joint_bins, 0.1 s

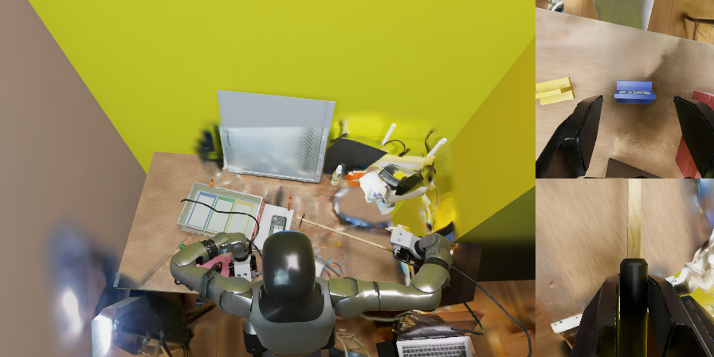R joints 20 -95 2 27 41 -20 69, 159 -373 111, 15 31 -94, 90 -44 0, 18. L joints -61 72 -78 -19 10 -34 -72, 124 140 37, -37 -3 -93, -10 99 0, 57. Camera -143 41 1156, 50 1 -87, -3 -100 -2

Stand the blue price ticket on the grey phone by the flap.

128 128 128 128 128 128 128 0 129 126 128 129 130 128 129 175
